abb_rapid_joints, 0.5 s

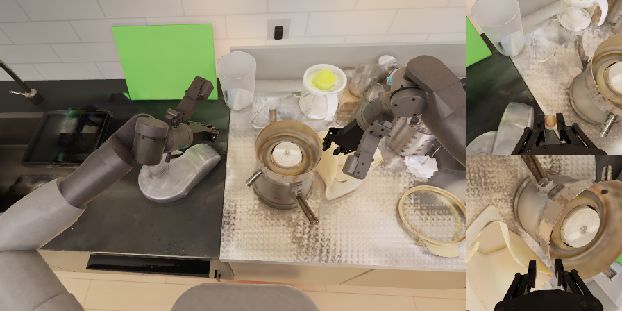R joints 111 45 -108 -74 14 -48 69, 502 -192 263, 9 33 -94, 24 91 35, 25. L joints -93 52 79 -104 -123 51 39, 540 127 300, 62 -33 -71, -47 -88 0, 16. Camera 99 3 911, 50 9 -86, 5 -100 -7
T_ROB_R: MoveAbsJ [110.5,44.6,-108.3,-73.8,14.1,-47.7,68.5], vmax, fine, tool0;
T_ROB_R: g_MoveTo 25.3;
T_ROB_L: MoveAbsJ [-92.7,52.3,79.4,-103.5,-122.7,51.0,39.4], vmax, fine, tool0;
T_ROB_L: g_MoveTo 16.3;

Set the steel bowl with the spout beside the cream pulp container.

T_ROB_R: MoveAbsJ [114.1,42.8,-114.7,-73.8,14.8,-47.7,64.2], vmax, fine, tool0;
T_ROB_R: g_MoveTo 26.2;
T_ROB_L: g_MoveTo 0.0;
